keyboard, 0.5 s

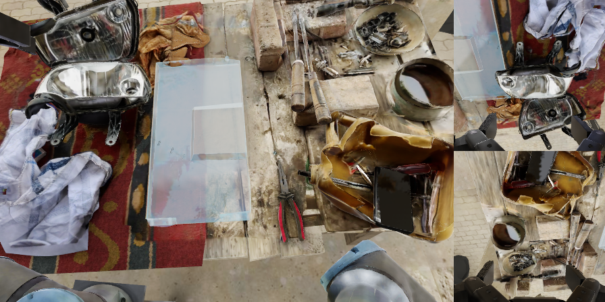R 385 336 291, 3 88 48, -100 -1 7, 88. L -349 339 344, 1 89 46, -100 -2 5, 88. Camera 754, -5 90 43, 100 6 0

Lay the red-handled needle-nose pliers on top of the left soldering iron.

R> a63 f35 s26 k5 q2
